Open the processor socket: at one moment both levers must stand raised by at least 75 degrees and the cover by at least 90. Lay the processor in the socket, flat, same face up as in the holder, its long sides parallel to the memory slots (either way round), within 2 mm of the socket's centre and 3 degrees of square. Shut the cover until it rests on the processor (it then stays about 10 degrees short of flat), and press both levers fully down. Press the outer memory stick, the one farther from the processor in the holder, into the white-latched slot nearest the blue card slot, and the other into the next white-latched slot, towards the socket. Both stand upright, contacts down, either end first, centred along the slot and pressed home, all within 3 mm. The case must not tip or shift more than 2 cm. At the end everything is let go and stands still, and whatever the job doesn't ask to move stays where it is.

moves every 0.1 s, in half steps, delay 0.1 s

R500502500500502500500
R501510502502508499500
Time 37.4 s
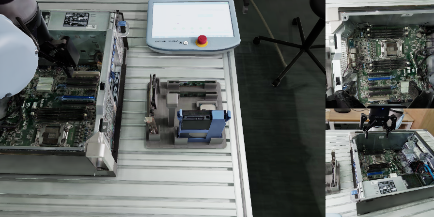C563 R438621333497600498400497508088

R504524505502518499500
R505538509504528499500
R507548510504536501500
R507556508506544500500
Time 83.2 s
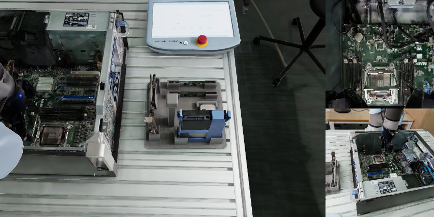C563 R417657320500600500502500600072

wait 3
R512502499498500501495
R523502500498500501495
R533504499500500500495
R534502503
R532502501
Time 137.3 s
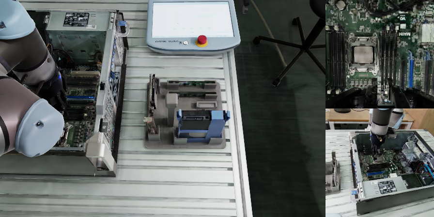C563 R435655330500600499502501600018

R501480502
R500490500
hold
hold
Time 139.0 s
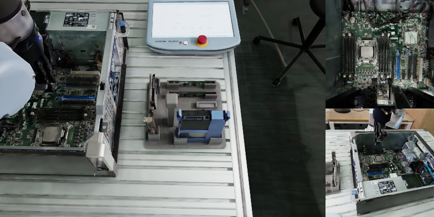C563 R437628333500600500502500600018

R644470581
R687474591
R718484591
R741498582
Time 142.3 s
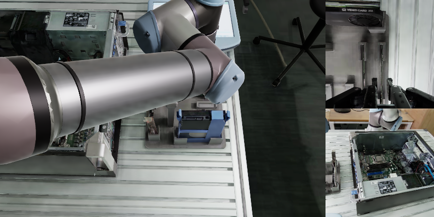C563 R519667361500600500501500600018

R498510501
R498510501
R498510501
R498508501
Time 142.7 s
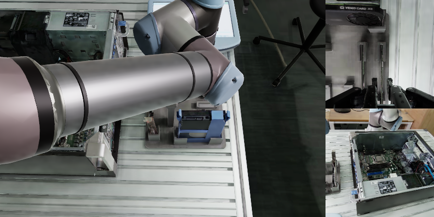C563 R519668361500600500501500600018

R498508501
R498506501
R500508500
R498508501
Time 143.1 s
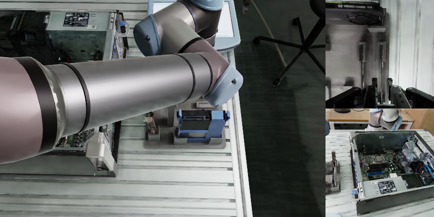C563 R519669361500600500501500600018

R498508501
R498506499
R500506500
R500508500
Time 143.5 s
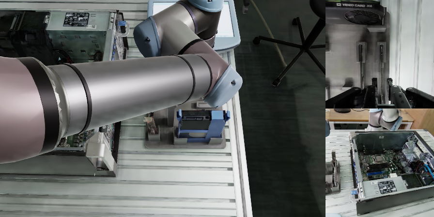C563 R519670361500600500501500600018

R500508500
R500504500
hold
hold
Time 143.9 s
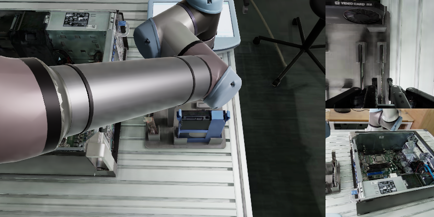C563 R519671361500600500501500600018

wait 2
R500502500500500500482
R500502500500500500482
R500500500500500500483
hold
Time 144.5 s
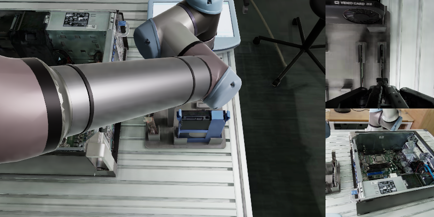C563 R519672361500600500501500600001

hold
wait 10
R500488500
R500476500
R501466502
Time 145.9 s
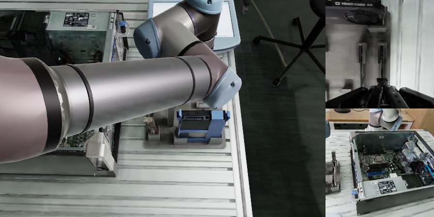C563 R519670360500600500501500600001

R502464501
R502464501
R502464501
R503476503
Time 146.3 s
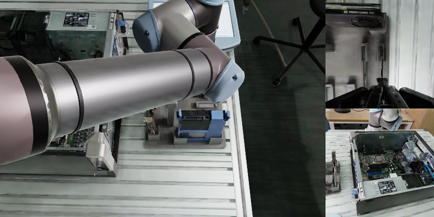C563 R519665360500600500501500600001

R502488501
R502496501
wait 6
R503476503
R509416508
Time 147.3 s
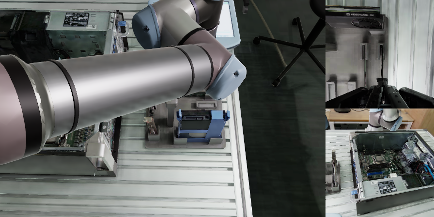C563 R519663361500600500501500600001

R510344507
R503294503
R493298496
R490352493
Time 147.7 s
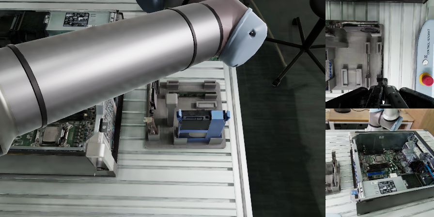C563 R520631361500600500501500600001

R493430496
R496482499
hold
hold
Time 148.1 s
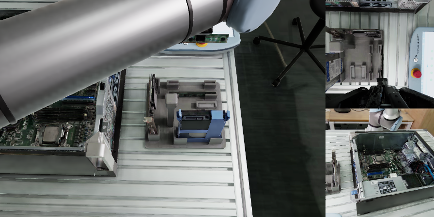C563 R519622361500600500501500600001

hold
R476498503
R414490506
R328480504
R252478493
R205484467
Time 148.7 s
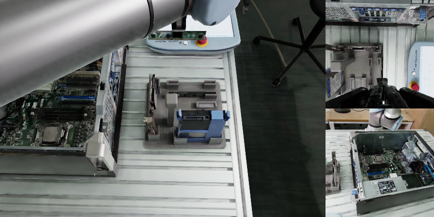C563 R494619361500600500501500600001

R302494470
R302504449
R298518430500502500499
R245530395
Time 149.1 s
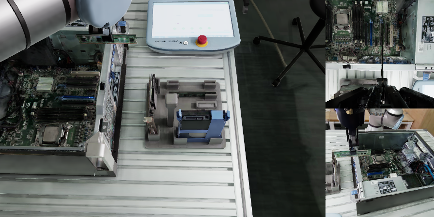C563 R453619352500600500501500600001

R307532404
R380528431
R447514468
R487506491
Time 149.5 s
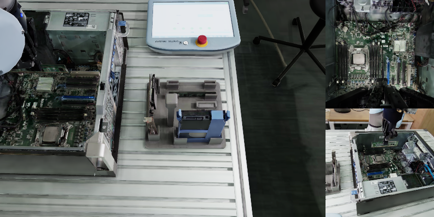C563 R427623339500600500502500600001

hold
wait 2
R503520503
R507564510
R508622512
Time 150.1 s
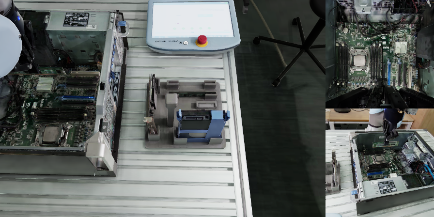C563 R427627340500600500502500600001

R505664509
R499672496
R494650485
R493602483
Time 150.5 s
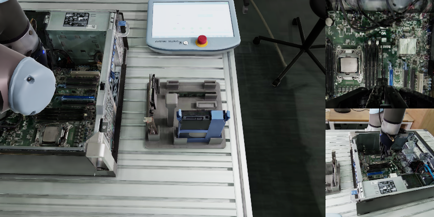C563 R427656340500600500502500600001

R497548490
R499512496
hold
hold
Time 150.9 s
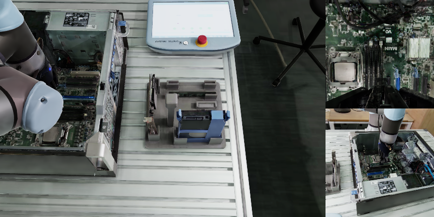C563 R426662339500600500502500600001

hold
R501504498
R502504499
R502506499
R502506499
R502506499
R502506499
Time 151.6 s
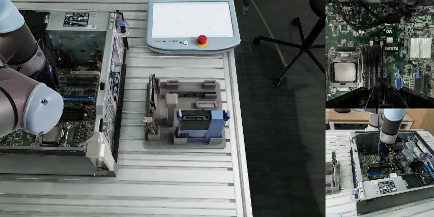C563 R427663339500600500502500600001

hold
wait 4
R500504500
R500506500
R500506500
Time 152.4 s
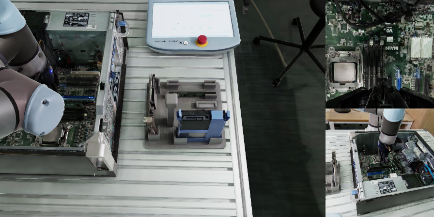C563 R427664339500600500502500600001

R500504500
R500504500500502500499
R500506500
R500506500
